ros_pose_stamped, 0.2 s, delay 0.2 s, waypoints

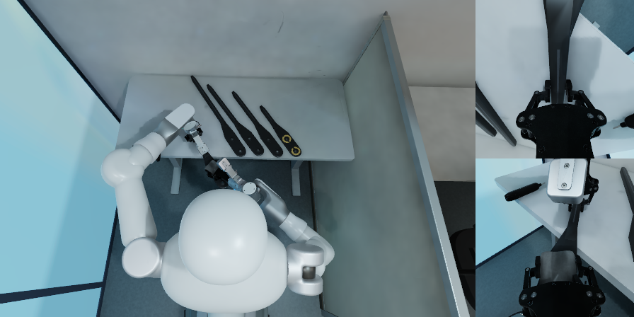R 424 97 24, 57 71 -41, 78 -63 -1, 58. L 575 196 17, 13 -4 -99, -58 81 -10, 24. Camera -4 -19 1202, 38 0 -93, 5 -100 2
right_pose: {position: {x: 0.4244, y: 0.0971, z: 0.0240}, orientation: {x: -0.757, y: -0.361, z: -0.490, w: 0.237}}
right_gripper: {position: 0.0576}
left_pose: {position: {x: 0.5748, y: 0.1963, z: 0.0174}, orientation: {x: -0.306, y: 0.950, z: -0.037, w: 0.057}}
left_gripper: {position: 0.0243}

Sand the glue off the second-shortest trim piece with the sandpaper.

right_pose: {position: {x: 0.4272, y: 0.0913, z: 0.0215}, orientation: {x: -0.757, y: -0.362, z: -0.490, w: 0.237}}
right_gripper: {position: 0.0399}
left_pose: {position: {x: 0.5747, y: 0.1959, z: 0.0178}, orientation: {x: -0.305, y: 0.950, z: -0.036, w: 0.056}}
left_gripper: {position: 0.0108}
